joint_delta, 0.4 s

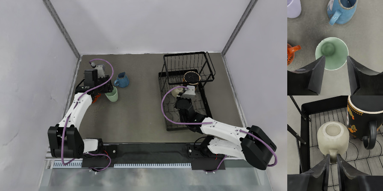R joints 46 62 22 17 46 24, 288 -166 132, 96 -3 -28, -6 -99 -12, 12. L joints -3 74 55 -25 9 -7, 347 254 156, 69 -20 -69, -8 -98 21, 40. Camera -154 20 962, 48 3 -88, 0 -100 -3

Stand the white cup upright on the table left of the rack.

R515447652169411714488 L481429409712593461501
